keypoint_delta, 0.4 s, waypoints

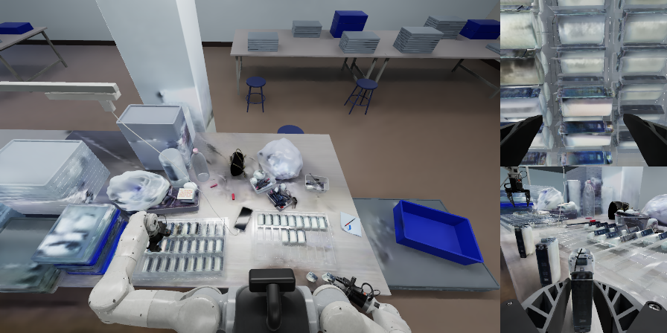R 426 1159 208, -78 16 61, 62 3 79, 21. L -475 1080 377, 0 100 0, 0 0 -100, 80. Camera 1202, 0 76 64, 100 0 0

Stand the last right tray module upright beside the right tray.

R499503500510501512490500488 L500500500
